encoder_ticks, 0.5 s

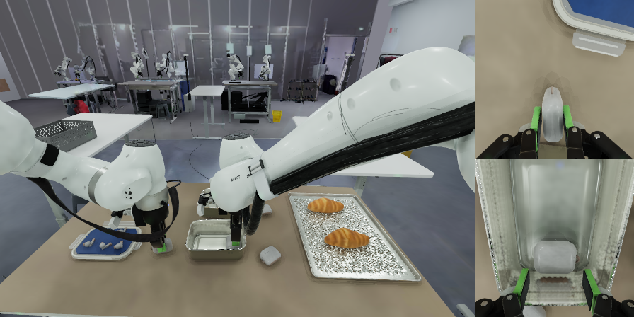R joints 44 9 -2 -124 1 133 -49, 418 -36 53, 1 1 -100, 100 2 1, 66. L joints -10 -9 -18 -146 -4 138 -128, 387 195 42, 0 0 -100, 97 23 0, 25. Camera -83 -43 575, 90 0 -44, 1 -100 1
2547,2149,2022,643,2056,3558,1494,66,1929,1951,1839,385,2002,3616,597,25

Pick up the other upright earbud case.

2477,2004,1987,585,2527,3547,1064,76,1904,1927,1837,600,2136,3271,903,0
